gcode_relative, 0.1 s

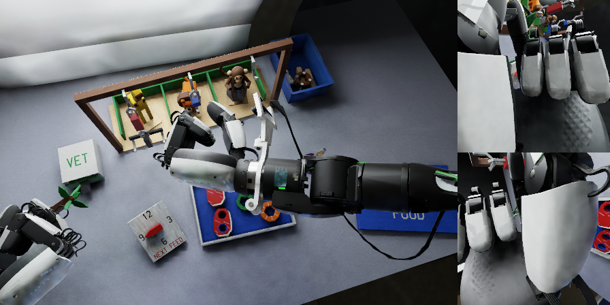R 484 25 175, 90 6 -43, 7 -100 0, 26, tips 23 100 80, 27 50 86, 23 74 8, 41 72 -2, 58 70 -13. L 388 310 150, 80 20 -57, 20 -98 -5, 11, tips 34 -90 67, 36 -56 74, 15 -76 6, 30 -74 -6, 46 -72 -18. Camera 225 27 636, 36 -7 -93, -20 -98 0

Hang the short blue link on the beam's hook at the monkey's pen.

T1 G91 G1 X6.8 Y-0.3 Z-3.0 A-0.1 B-0.1 C-0.1 S32.2
T2 G91 G1 X0.0 Y0.0 Z0.0 A0.0 B0.0 C0.0 S0.0
